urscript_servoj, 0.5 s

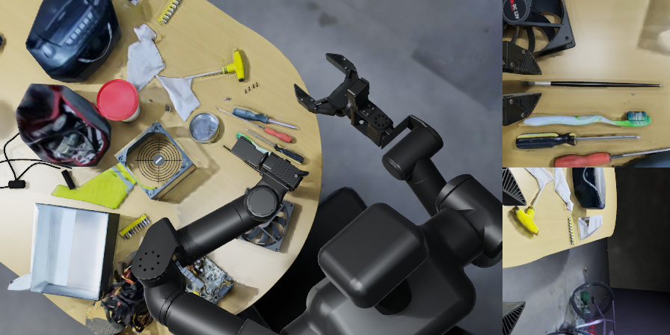R joints 22 -9 -3 -138 -10 38 4, 473 -220 166, 94 16 -29, 16 -99 -1, 108. L joints -66 28 -99 -122 149 -27 84, 288 0 47, 1 -1 -100, 36 -93 1, 25. Camera 233 129 1409, 9 -7 -99, -57 -82 1
servoj([0.3925, -0.1521, -0.0598, -2.4092, -0.1810, 0.6581, 0.0726]) # right
rq_move(0) # right
servoj([-1.1500, 0.4913, -1.7293, -2.1233, 2.6081, -0.4673, 1.4734]) # left
rq_move(196) # left

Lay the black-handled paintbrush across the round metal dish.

servoj([-1.2601, 0.5127, -1.7521, -2.0172, 2.7346, -0.3327, 1.3917]) # left
rq_move(197) # left
